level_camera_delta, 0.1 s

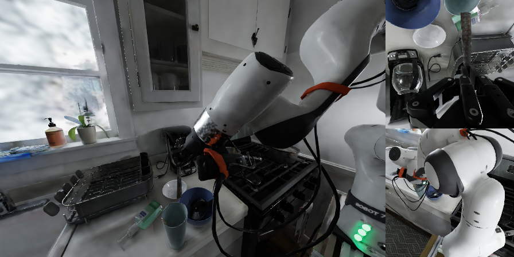R -49 197 334, -51 74 44, -80 -22 -55, 10. Camera 495, -1 22 97, 100 3 0

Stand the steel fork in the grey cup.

R473508483519483502490
